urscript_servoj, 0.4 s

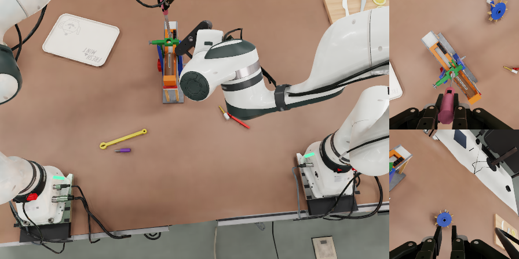R joints 65 -8 6 -133 -54 109 65, 329 -150 322, 72 -29 -63, 26 -73 63, 19. L joints -44 24 -7 -70 3 93 -9, 447 18 399, -1 0 -100, -67 -74 0, 19. Camera -210 -24 1088, 33 -2 -94, -9 -100 -1
servoj([1.1409, -0.1439, 0.0962, -2.3217, -0.9476, 1.8988, 1.1325]) # right
rq_move(202) # right
servoj([-0.7662, 0.4165, -0.1269, -1.2168, 0.0590, 1.6250, -0.1586]) # left
rq_move(202) # left

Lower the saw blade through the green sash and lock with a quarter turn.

servoj([1.1938, -0.0084, 0.1636, -2.3184, -1.1763, 1.9243, 1.2156]) # right
rq_move(204) # right
rq_move(254) # left
